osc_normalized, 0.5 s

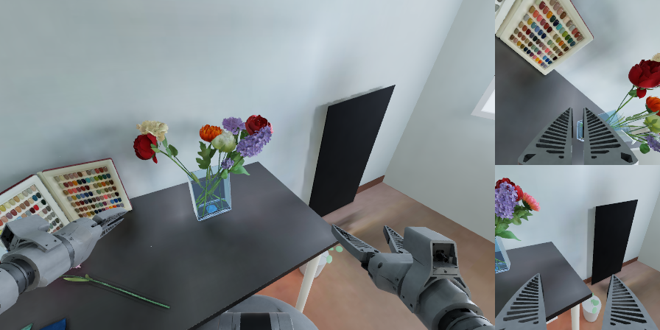R 215 -258 197, 93 0 -36, -1 -100 -2, 119. L 281 384 180, 91 -6 -40, 31 -54 79, 18. Base. Camera -117 23 602, 84 0 -54, 0 -100 0

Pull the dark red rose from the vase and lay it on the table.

[0.000, 0.000, 0.000, 0.000, 0.000, 0.000, -0.98, 0.295, -0.284, 0.142, 0.251, -0.272, -0.055, 0.67, 0.000, 0.000, 0.000]
